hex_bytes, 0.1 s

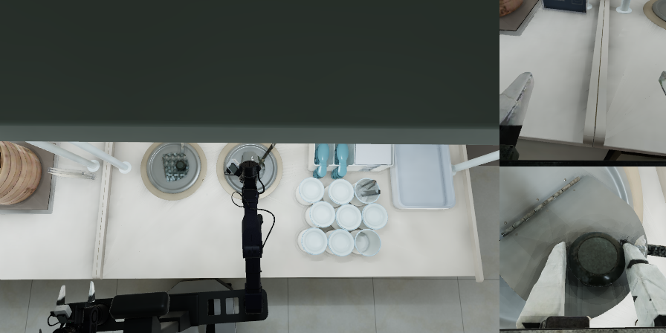R 4 1388 296, 1 76 65, 56 -55 62, 44. L -657 1302 -193, -10 16 98, 99 -1 11, 101. Camera 1618, 0 98 20, 100 0 0

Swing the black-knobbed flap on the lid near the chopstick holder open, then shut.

8427F37ED7C576376CA01800800800800800800000
